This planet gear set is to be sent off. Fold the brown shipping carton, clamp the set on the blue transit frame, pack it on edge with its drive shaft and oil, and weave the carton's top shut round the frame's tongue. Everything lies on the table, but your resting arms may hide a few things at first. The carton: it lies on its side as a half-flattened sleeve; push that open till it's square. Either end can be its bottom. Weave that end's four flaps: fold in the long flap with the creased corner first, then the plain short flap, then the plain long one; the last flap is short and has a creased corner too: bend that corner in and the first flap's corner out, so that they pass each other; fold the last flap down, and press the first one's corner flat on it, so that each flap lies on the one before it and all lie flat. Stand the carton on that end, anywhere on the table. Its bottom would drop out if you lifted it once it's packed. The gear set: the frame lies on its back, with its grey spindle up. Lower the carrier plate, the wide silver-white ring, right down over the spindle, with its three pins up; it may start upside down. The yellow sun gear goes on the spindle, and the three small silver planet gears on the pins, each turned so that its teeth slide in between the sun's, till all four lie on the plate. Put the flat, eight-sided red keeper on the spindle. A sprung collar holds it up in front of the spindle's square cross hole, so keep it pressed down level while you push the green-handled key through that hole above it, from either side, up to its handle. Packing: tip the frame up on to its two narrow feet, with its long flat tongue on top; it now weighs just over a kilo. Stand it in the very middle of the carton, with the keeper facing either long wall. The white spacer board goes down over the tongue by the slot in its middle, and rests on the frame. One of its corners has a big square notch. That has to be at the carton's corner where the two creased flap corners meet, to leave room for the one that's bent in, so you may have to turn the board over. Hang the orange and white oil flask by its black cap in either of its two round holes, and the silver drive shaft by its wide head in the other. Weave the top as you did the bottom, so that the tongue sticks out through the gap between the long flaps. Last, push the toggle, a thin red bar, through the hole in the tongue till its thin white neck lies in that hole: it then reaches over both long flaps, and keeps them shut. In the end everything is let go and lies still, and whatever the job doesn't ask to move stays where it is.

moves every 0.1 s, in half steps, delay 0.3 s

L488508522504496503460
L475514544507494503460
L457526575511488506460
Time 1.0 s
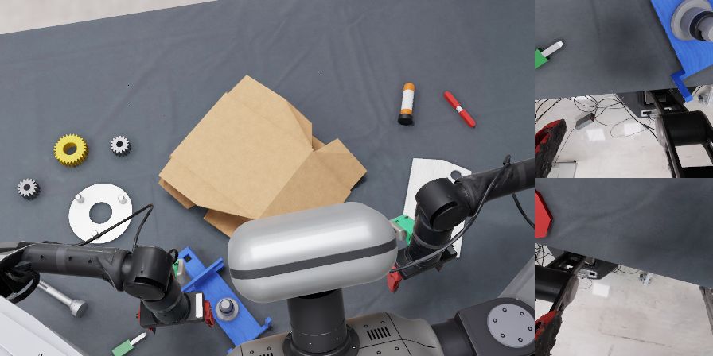C569 R566788311502596471591511541098 L457787291511598483599490508098

L446534596515482507470
L437538606517478509483
L435538606517478509494
L439538611517480509500
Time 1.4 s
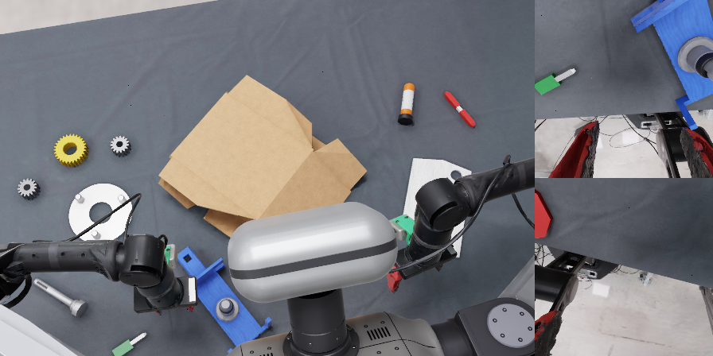C569 R566788311502596471591511541098 L451791305508599491599493514041

L441538609517482509500
L443538609517484507500
L445540610517484507500
L450538605515484507500
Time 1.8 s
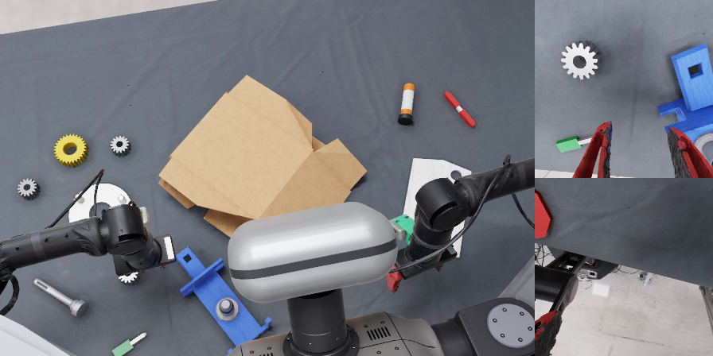C569 R566788311502596471591511541098 L439798324502600502597497526035

L458536596513486506500
L460534594515488507500
L462532593515488507500
L472528576511490506500
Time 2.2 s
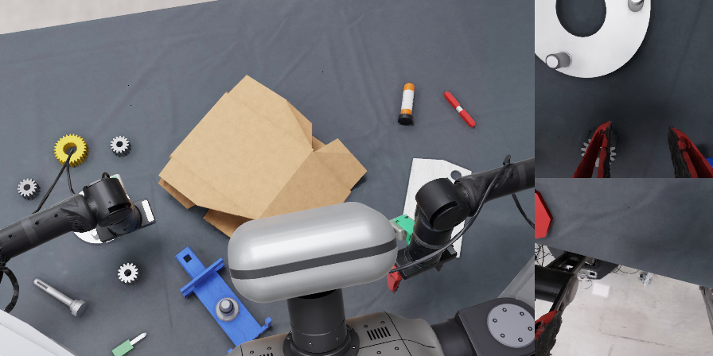C569 R566788311502596471591511541098 L424806347494599515592499539035

L482524562507494503500
L500514535
L508506514
L511502504
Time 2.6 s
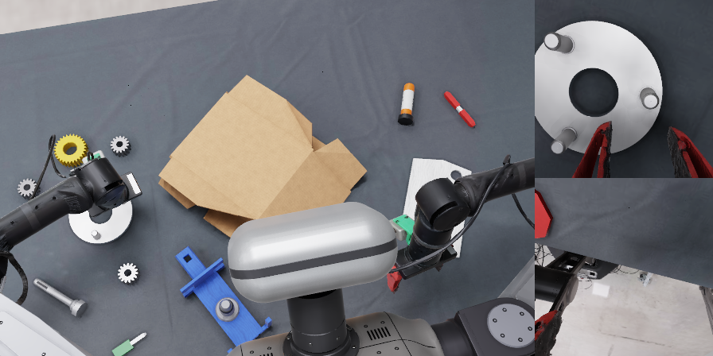C569 R566788311502596471591511541098 L416810361488597522588500547035

L509502504
L507500503
L506500503
hold
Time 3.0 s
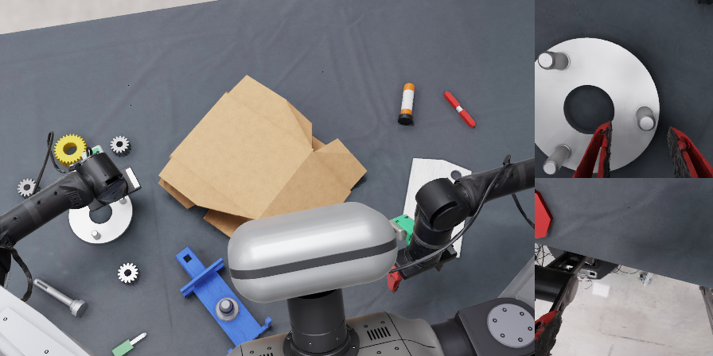C569 R566788311502596471591511541098 L416812364488597522588500547035

hold
hold
hold
L500518502
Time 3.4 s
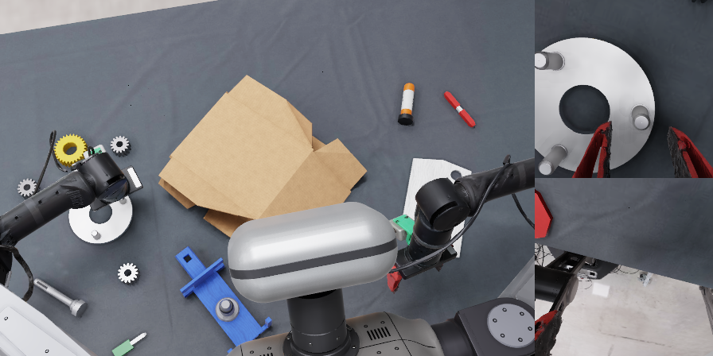C569 R566788311502596471591511541098 L417812364488597523588500547035

L502536502
L502544498
L505542495
L503536496
L503534496
L501522496
